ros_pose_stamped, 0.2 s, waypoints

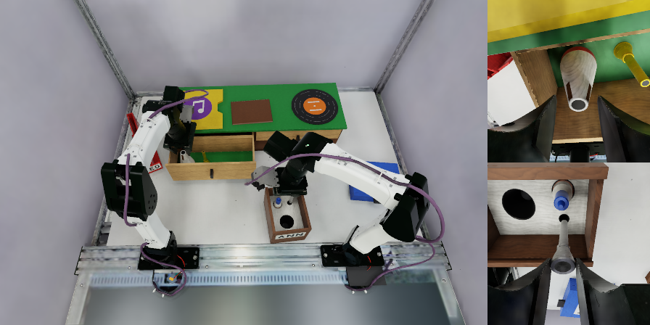R 168 -107 163, -3 17 -98, 100 9 -1, 27. L 340 264 147, 26 -2 -97, -15 -99 -2, 45. Camera -178 35 956, 50 1 -87, -1 -100 -2
right_pose: {position: {x: 0.1679, y: -0.1069, z: 0.1626}, orientation: {x: -0.672, y: -0.735, z: -0.054, w: 0.069}}
right_gripper: {position: 0.0268}
left_pose: {position: {x: 0.3402, y: 0.2637, z: 0.1466}, orientation: {x: 0.989, y: -0.074, z: 0.131, w: 0.001}}
left_gripper: {position: 0.0454}

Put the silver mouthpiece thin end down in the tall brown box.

right_pose: {position: {x: 0.1696, y: -0.1060, z: 0.1635}, orientation: {x: -0.674, y: -0.733, z: -0.057, w: 0.068}}
right_gripper: {position: 0.0000}
left_pose: {position: {x: 0.3370, y: 0.2637, z: 0.1324}, orientation: {x: 0.990, y: -0.065, z: 0.128, w: 0.003}}
left_gripper: {position: 0.0455}
